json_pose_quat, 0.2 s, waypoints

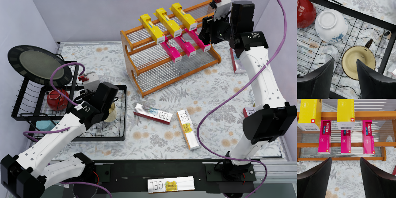R 468 -196 338, 80 41 -43, 45 -89 -1, 52. L 256 253 176, 75 35 -56, 39 -92 -5, 40. Camera -183 23 941, 50 1 -86, -1 -100 -2
{"right": {"position": [0.468, -0.196, 0.338], "rotation": [0.128, -0.823, -0.196, -0.518], "gripper": 0.052}, "left": {"position": [0.256, 0.253, 0.176], "rotation": [0.115, -0.867, -0.164, -0.455], "gripper": 0.040}}

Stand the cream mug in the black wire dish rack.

{"right": {"position": [0.468, -0.196, 0.337], "rotation": [0.128, -0.821, -0.196, -0.520]}, "left": {"position": [0.258, 0.252, 0.178], "rotation": [0.111, -0.866, -0.167, -0.459]}}
